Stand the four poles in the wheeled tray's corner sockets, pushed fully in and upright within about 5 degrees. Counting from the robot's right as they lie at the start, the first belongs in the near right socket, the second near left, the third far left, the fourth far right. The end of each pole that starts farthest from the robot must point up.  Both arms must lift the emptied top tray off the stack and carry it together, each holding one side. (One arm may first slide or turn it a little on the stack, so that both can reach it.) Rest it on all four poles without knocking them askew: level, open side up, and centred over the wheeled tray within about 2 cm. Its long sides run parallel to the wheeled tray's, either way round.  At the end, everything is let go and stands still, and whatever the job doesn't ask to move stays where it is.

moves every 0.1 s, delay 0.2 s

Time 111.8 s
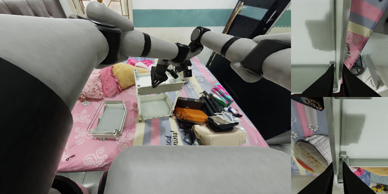C546 R550591396493594534402500479032e572526305 L509592359472596494521500402032e474515304

hold
R503499502
R503499502
R501493501 L500493500
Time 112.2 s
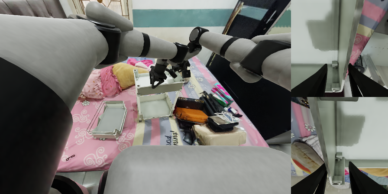C546 R548592395492594533402499478036e572526305 L508592360472596495521501402036e474515303

R502487501 L500487500
R501475498 L500476496
R501465495 L500467493
R502465488 L501469486e501469485
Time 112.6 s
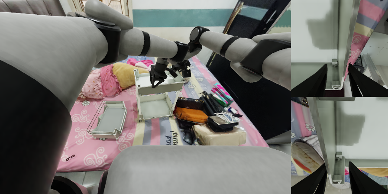C546 R549589394492594533402499479036e573524304 L508588360471596495521501402036e474512302

R502473481 L502476479e500471484
R504482485 L500484484
R507487492 L499489490
R503492497 L497495494
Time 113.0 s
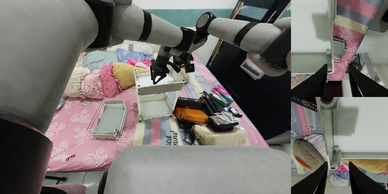C546 R548579388492594532402499478036e577518301 L509578354472596495519500402036e473504298

R500496499 L499498496
R499497501 L499500498
R499497501 L499500498
R499497501 L499500498
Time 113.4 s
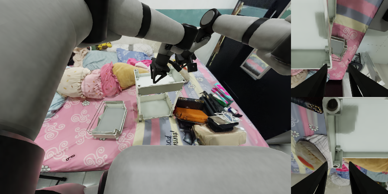C547 R553584388493594533402500480036e582522299 L511583354472596495519500402036e475508298

R499498501 L499500498
hold
hold
hold
hold
